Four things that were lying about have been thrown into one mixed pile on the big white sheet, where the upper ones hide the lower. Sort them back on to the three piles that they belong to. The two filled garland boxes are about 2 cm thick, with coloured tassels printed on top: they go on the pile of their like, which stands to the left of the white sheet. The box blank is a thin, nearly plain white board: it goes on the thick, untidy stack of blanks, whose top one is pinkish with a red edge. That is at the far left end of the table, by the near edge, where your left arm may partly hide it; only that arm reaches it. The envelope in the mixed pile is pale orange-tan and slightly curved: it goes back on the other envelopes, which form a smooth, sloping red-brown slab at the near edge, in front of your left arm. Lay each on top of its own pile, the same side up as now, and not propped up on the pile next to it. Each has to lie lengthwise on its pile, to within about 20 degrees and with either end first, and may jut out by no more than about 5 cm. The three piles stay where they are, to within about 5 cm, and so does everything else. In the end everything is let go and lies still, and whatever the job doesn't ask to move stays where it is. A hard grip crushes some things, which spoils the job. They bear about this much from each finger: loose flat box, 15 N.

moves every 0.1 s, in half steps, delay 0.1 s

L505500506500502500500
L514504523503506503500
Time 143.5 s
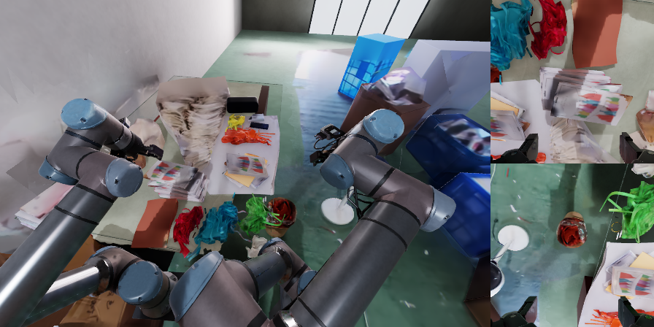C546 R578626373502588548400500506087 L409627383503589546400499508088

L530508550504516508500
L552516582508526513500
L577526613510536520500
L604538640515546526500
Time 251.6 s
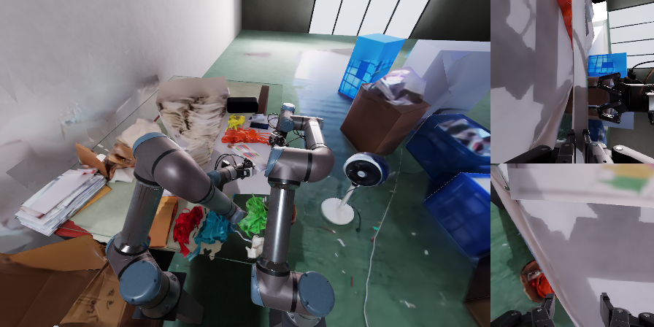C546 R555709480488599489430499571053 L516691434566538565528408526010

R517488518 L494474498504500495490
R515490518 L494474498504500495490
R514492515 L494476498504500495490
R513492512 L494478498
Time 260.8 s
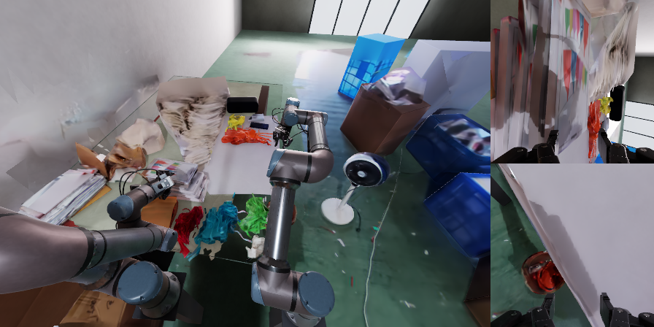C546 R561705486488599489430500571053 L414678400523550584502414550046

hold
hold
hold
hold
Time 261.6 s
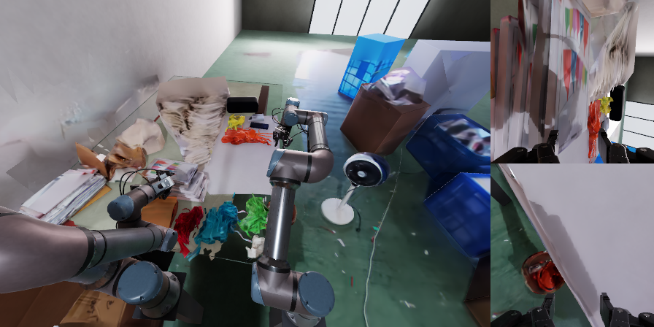C546 R561705486488599489430500571052 L414678400523550584502414550046

hold
hold
hold
hold
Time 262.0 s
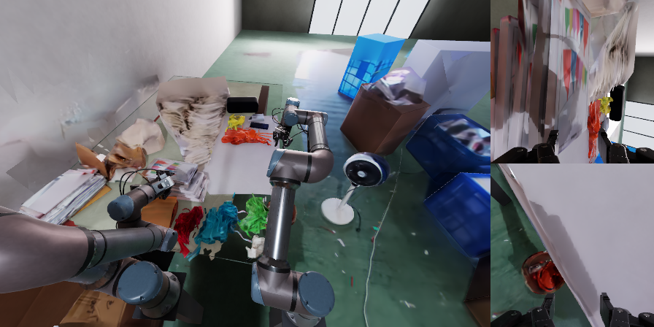C546 R561705486488599489430500571052 L414678400523550584502414550046

done
